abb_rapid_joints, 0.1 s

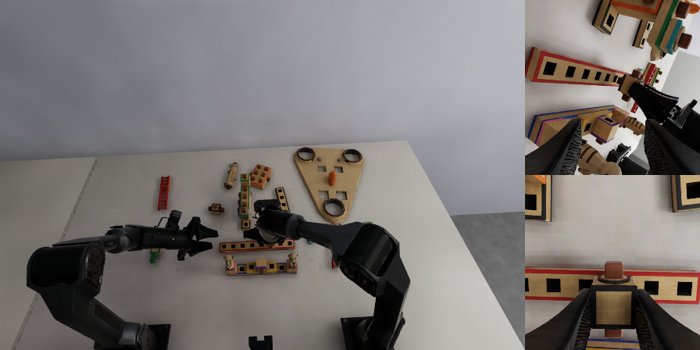R joints 48 109 -67 -14 45 56, 286 -50 71, 25 3 -97, 2 -100 -3, 31. L joints 3 100 -34 -80 59 40, 266 133 115, 19 -83 -53, 34 -45 83, 46. Camera -96 -35 887, 62 0 -79, -3 -100 -3
T_ROB_R: MoveAbsJ [47.7,109.5,-67.2,-14.0,45.2,56.5], vmax, fine, tool0;
T_ROB_R: g_MoveTo 30.7;
T_ROB_L: MoveAbsJ [2.8,100.4,-34.1,-80.2,58.9,40.0], vmax, fine, tool0;
T_ROB_L: g_MoveTo 45.8;

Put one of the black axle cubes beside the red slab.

T_ROB_R: MoveAbsJ [47.3,109.4,-67.3,-13.5,46.2,56.1], vmax, fine, tool0;
T_ROB_R: g_MoveTo 0.0;
T_ROB_L: MoveAbsJ [2.7,101.2,-33.5,-80.8,59.7,39.7], vmax, fine, tool0;
T_ROB_L: g_MoveTo 45.4;
